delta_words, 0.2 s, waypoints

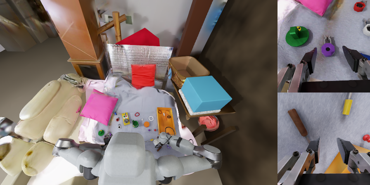R 251 1258 345, 5 98 21, -38 -17 91, 35. L -327 1271 415, -22 71 67, 95 0 31, 51. Camera 1330, 1 76 65, 100 -2 0

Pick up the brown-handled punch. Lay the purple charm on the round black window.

R right 14 down 3 near 37 tipnear 3 ccw 12 tipright 8 close 1 L left 1 down 1 near 1 tipaway 0 open 3
